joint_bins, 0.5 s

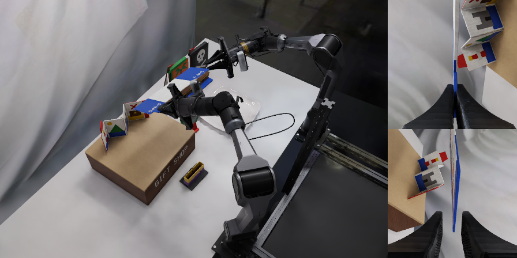R joints -1 95 -66 -85 -62 -1, 402 -103 327, 46 87 -14, 43 -8 90, 17. L joints -41 85 -74 62 60 20, 388 185 356, 86 27 -42, -45 5 -89, 2. Camera -109 693 1158, 36 -49 -79, -81 -59 0

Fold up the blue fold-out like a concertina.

128 128 128 128 128 127 45 127 129 127 130 129 129 0
